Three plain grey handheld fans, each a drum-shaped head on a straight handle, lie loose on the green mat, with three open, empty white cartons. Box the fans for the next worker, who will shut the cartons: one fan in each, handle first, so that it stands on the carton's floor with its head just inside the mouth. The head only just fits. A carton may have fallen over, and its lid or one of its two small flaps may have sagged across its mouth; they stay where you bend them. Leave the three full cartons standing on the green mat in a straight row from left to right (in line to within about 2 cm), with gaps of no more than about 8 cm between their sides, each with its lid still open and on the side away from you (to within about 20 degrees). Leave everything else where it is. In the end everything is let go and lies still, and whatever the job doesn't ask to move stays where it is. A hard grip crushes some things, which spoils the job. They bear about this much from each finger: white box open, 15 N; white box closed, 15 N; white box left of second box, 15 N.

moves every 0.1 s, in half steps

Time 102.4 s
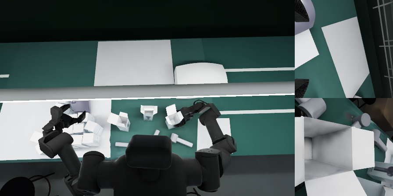C569 R543822325434571476466501594067e593741266 L387760337532557575592501460105e413752227

R500500500500500500495
R500500500500500500495
hold
R507480511500504500506
R511462520500508500500
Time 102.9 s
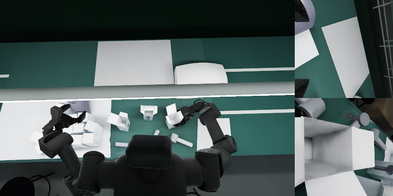C569 R544820326434571477468501595067e594741266 L387760337532557575592501460105e413752227

R523466550502526500500
R529480569502542500500
R523500566500540500500
R512514558500534500500
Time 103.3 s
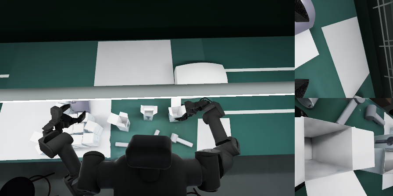C569 R548817339430571495493500600067e596740264 L387760337532557575592501460105e413752227

R501526536500520502500
R500530516500508502500
R501518506
R500504502
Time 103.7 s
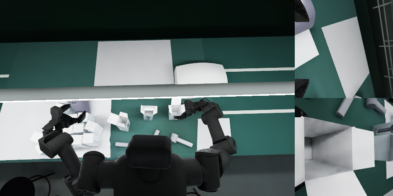C569 R548822342429571499499501600067e593741266 L387760337532557575592501460105e413752227

hold
hold
hold
R500500500500500500525
R500500500500500500525
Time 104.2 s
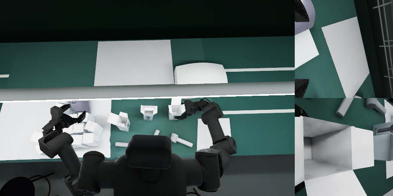C569 R548822342429571499500500600078e593741266 L387760337532557575592501460105e413752227

R500500500500500500519
R500500500500500500508
hold
hold
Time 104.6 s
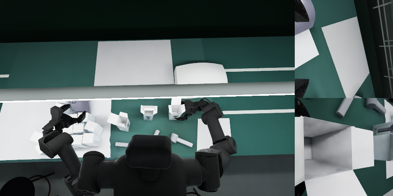C569 R548822342429571499500500600091e594741265 L387760337532557575592501460105e413752227

hold
R518492499
R536482499500502498500
R570486492501512490500
R587496482502520484500
